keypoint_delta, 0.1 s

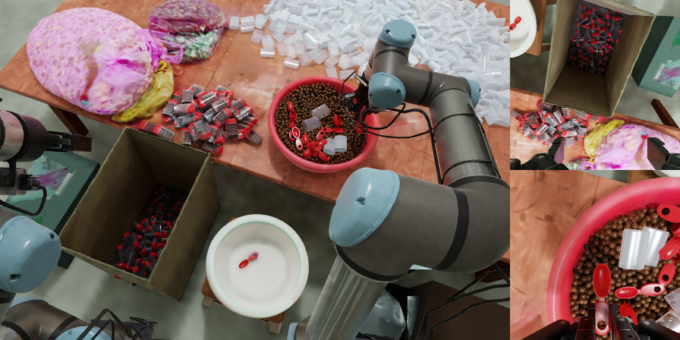R 330 872 609, 0 100 -1, -99 0 10, 17. L -358 607 350, 3 89 45, -100 1 7, 88. Camera 1014, 2 90 44, 100 -2 0

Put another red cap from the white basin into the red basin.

R503502504482500502516500498 L500500500495500500504500500
